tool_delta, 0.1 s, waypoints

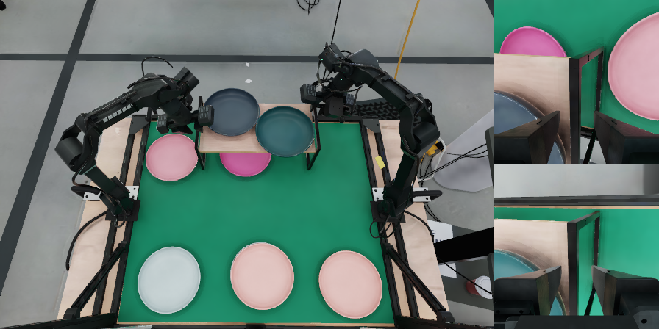R 241 834 581, -30 96 0, 95 30 -1, 35. L -169 829 493, 31 95 0, -95 31 1, 36. Camera 1013, 0 91 41, 100 0 0

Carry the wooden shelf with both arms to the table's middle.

R500499513500499501502 L500500513500499500501
